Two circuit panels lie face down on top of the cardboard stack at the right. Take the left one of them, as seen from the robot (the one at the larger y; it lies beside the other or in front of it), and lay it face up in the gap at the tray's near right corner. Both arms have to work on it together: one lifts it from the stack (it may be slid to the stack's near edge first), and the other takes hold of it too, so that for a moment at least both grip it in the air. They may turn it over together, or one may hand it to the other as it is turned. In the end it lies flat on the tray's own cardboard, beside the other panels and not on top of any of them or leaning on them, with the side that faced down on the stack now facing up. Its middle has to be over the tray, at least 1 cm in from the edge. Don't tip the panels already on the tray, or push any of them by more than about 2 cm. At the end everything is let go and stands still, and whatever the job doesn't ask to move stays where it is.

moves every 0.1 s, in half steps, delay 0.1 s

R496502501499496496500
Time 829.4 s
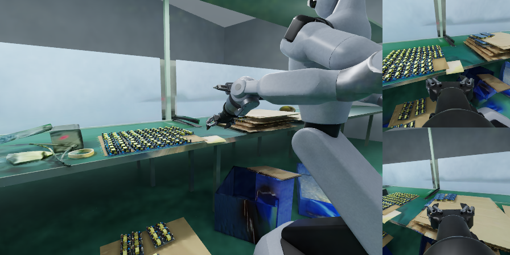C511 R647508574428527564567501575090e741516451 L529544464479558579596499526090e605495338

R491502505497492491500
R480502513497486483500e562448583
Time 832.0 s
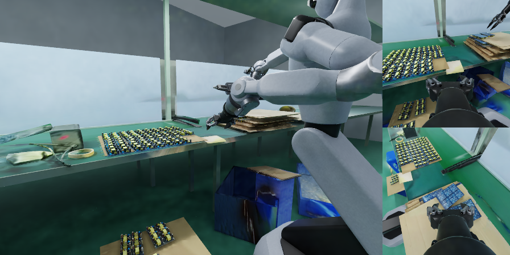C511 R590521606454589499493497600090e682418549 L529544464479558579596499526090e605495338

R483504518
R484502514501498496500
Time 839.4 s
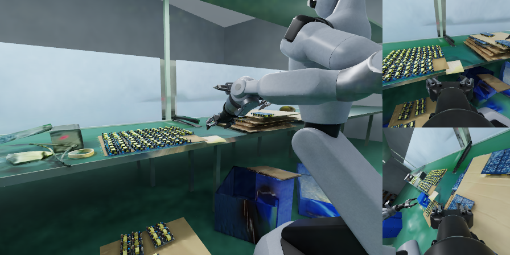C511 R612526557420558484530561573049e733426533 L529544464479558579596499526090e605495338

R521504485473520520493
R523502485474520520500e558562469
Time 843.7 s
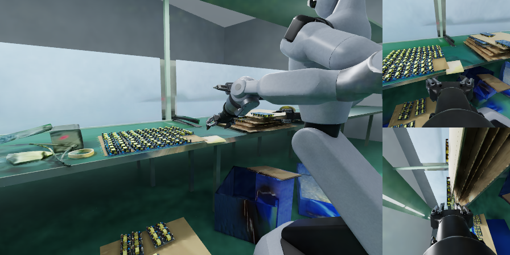C511 R629537547401502510502600501042e758474506 L529544464479558579596499526090e605495338

R488498510
R486498512
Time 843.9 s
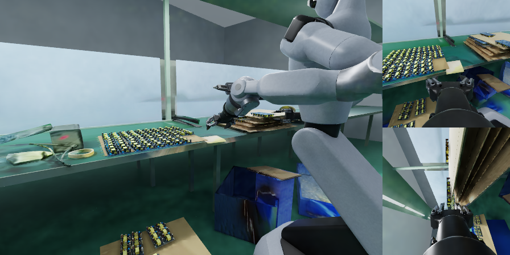C511 R628537548401502510502600501042e758475505 L529544464479558579596499526090e605495338

R491498509
R497498504500500502460
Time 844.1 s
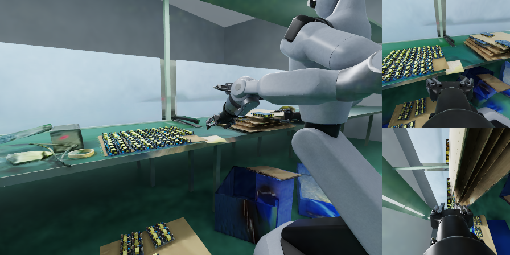C511 R627537549401502511502600501042e758477505 L529544464479558579596499526090e605495338

R500500500500500502460
R498498500500500500470
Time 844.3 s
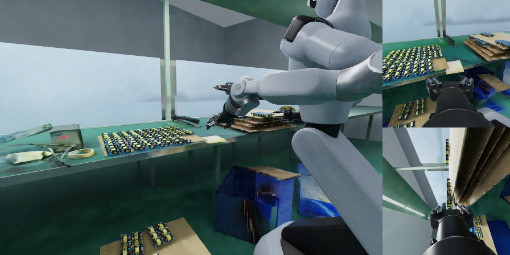C511 R627537549401501511501600501024e758477505 L529544464479558579596499526090e605495338

R498500502500500500483
R498500502500500500483
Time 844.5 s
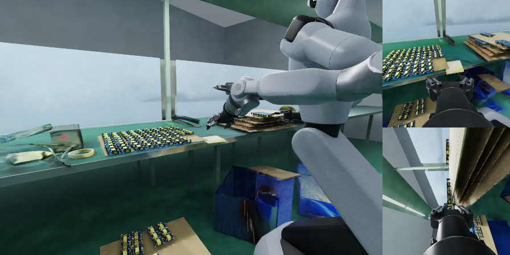C511 R627537549401501510501600501018e758477505 L529544464479558579596499526090e605495338

R498500502500500500483
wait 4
R500492500 L499496506500504500500
R500482500 L500494514502506500500
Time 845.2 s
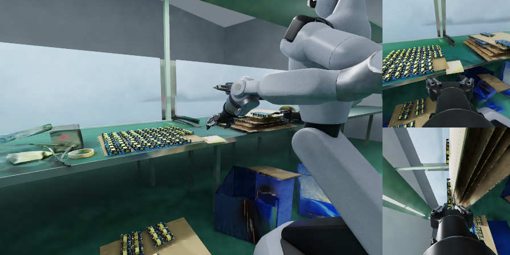C511 R627537549401501510501600501018e758477505 L529544465480558579597499526090e604495338

R490468498506496501490 L496486526504512499496
R478454498514494502490 L496482536504518499500e414492490
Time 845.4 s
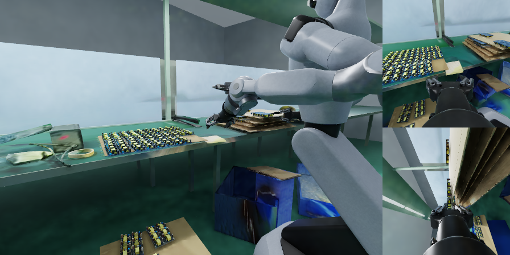C511 R627535549400502510502600501018e758475506 L530543467484557581598497521089e599495337

R461452502524488504490 L491478543504522501493e396488491
R449456502530484505490 L495482544504524501495
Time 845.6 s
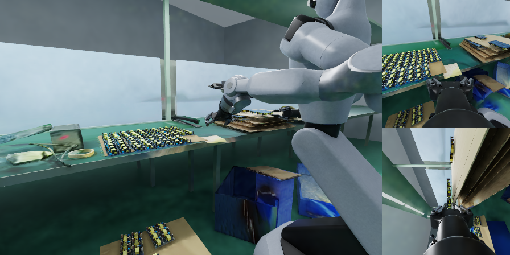C511 R623531548400502505502600509018e757477506 L529540472490556583599497513086e590495337

R444460507532484505490 L493480543504522499494
R444462507534482503490 L491478545504522499500
